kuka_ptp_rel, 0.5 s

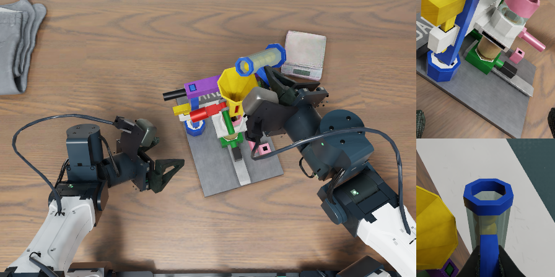R joints 30 62 42 14 2 -55, 341 -63 324, 88 46 -11, 34 -46 82, 12. L joints 0 73 23 3 51 12, 270 124 118, 44 -77 -46, -66 -63 41, 90. Camera 22 38 925, 33 0 -95, 0 -100 0

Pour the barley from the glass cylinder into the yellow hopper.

R: PTP_REL {A1 0.03, A2 -0.21, A3 0.15, A4 -0.49, A5 0.06, A6 0.13}
R: GRIP(0.0)
L: GRIP(90.9)
